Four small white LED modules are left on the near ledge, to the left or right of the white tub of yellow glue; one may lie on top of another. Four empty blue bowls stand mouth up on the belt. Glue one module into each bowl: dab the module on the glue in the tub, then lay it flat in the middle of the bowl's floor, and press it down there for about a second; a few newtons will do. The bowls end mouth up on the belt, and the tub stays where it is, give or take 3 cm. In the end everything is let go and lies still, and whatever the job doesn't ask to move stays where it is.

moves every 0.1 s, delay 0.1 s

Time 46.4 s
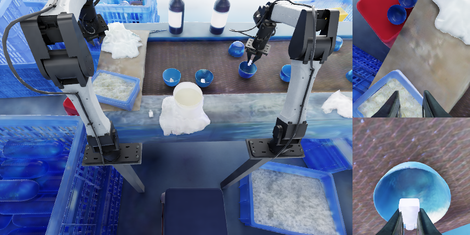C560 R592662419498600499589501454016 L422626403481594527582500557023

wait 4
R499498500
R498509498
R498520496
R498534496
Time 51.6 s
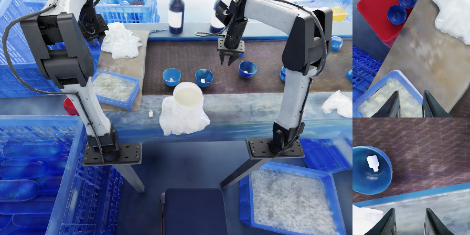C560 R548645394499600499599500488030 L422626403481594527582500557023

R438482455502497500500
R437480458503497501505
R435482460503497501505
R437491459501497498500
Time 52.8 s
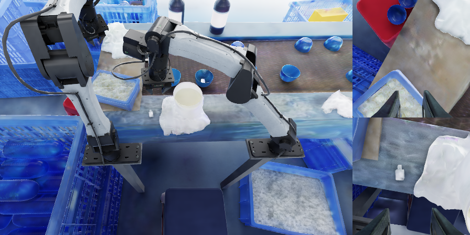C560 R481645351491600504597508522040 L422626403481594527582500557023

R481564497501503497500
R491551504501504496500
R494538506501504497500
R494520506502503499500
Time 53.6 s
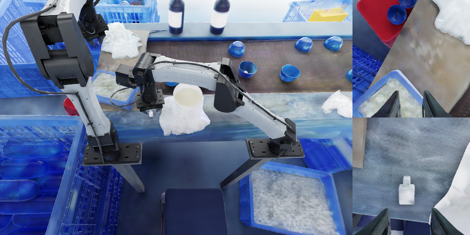C560 R477666349498600502597502522040 L422626403481594527582500557023

R499497505502503501500
R499496504502502501500
R499497503
R500497502
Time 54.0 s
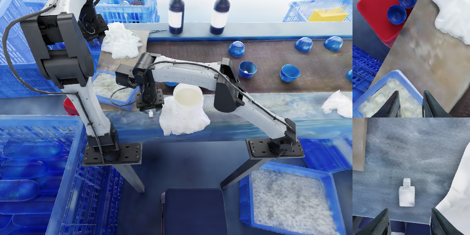C560 R477666350497600504598502521040 L422626403481594527582500557023

R500497501
R501497501
R501497500
R502497500
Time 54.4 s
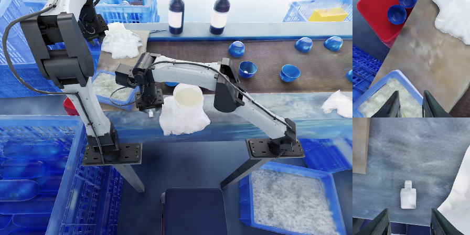C560 R476666350497600504598502520040 L422626403481594527582500557023

R502497500
R501497500
R499495500
R499494500
R499494500
R499495500
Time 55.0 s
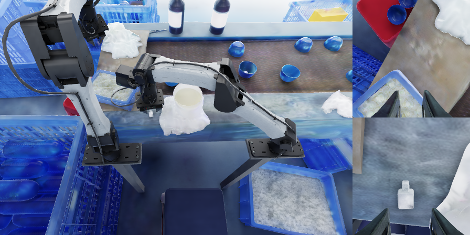C560 R477667350498600504598501520040 L422626403481594527582500557023

R499497500
hold
hold
hold
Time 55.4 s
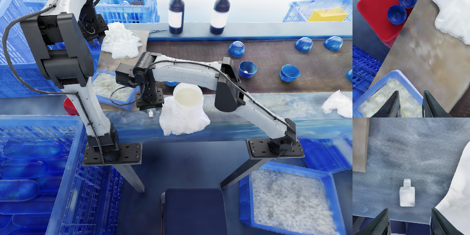C560 R477666350497600504598502520040 L422626403481594527582500557023

R496507500500500499500
R492513500
R492520500
R498534499498501495500
R508543496497501490500
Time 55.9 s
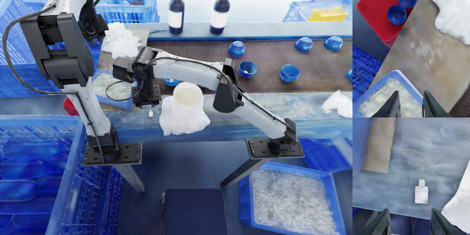C560 R473661351491599506598508520040 L422626403481594527582500557023

R511540495497501490500
R509531495498500492500
R508526496498500494500
R505523497499500495500
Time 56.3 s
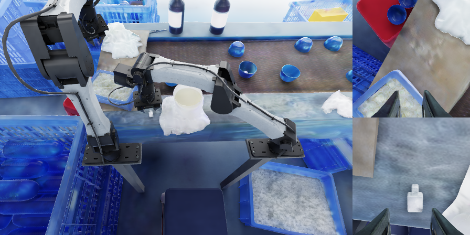C560 R475667350496600505598503520040 L422626403481594527582500557023

R504521497499500496500
R502516497
R502516497499500497500
R502513498
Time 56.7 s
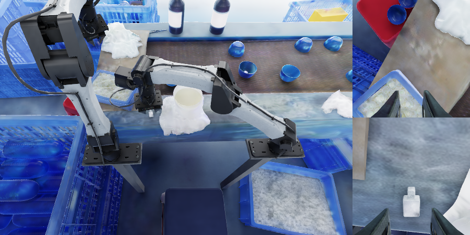C560 R475670350498600504598501520040 L422626403481594527582500557023

R500510498
R500510498
R500508498
R499504499
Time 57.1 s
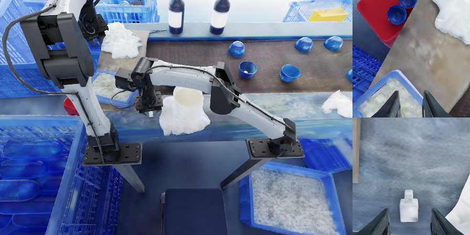C560 R476672350500600504598500520040 L422626403481594527582500557023

R499500499
R499498499
hold
hold
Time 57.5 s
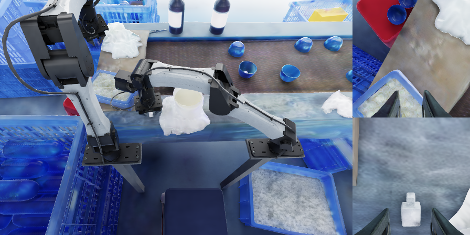C560 R475673350500600504598499520040 L422626403481594527582500557023

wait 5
R502500499
R502501499
R502501499
R499497500
R499497500
R499497500
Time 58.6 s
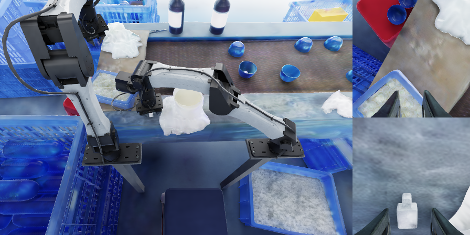C560 R476674349501600503598498520040 L422626403481594527582500557023

R499497500
R499497500
R499497500
R499497500
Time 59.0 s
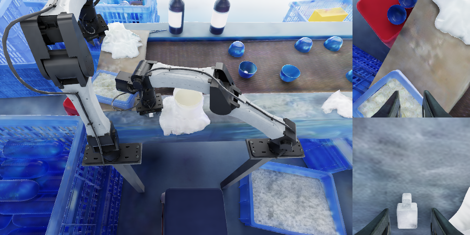C560 R476674349501600503598499520040 L422626403481594527582500557023

R499497500
R499497500
R499497500
R499497500
R499497500
R499498500500500501495
R499497500500500501495
R500498500500500501490
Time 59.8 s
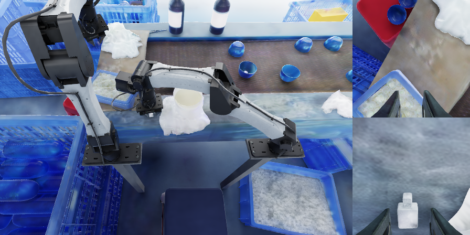C560 R476674349501600503598499520037 L422626403481594527582500557023

R500498500500500500490
R500497500500500500490
R499498500500500500490
R499498500500500500490
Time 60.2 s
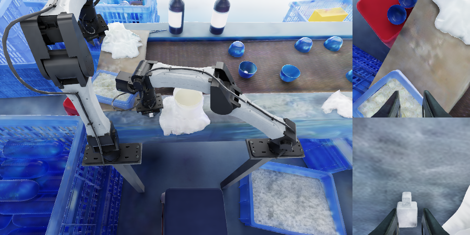C560 R476673349500600503598499520022 L422626403481594527582500557023

R499499500500500500490
R501502500500500500491
R501503500500500499492
R501504500500500499495
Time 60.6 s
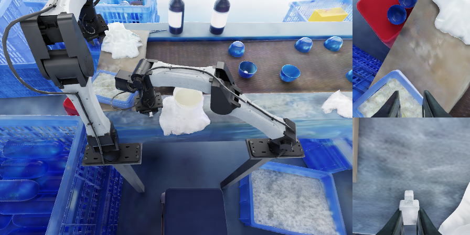C560 R476672349500600504598500520016 L422626403481594527582500557023

R501502500500500500495
R500503500500500500505
R501503500
hold
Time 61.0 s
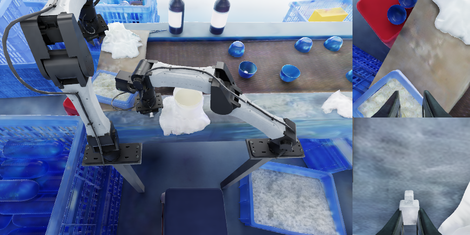C560 R476673349500600504598499520016 L422626403481594527582500557023

hold
hold
hold
hold
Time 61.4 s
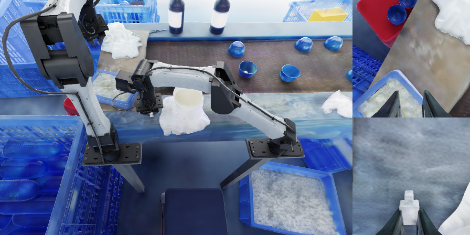C560 R476673349500600504598500520016 L422626403481594527582500557023

R500489500500501501500
R499476500501501503500
R500451500502501506500
R500426501503502509500
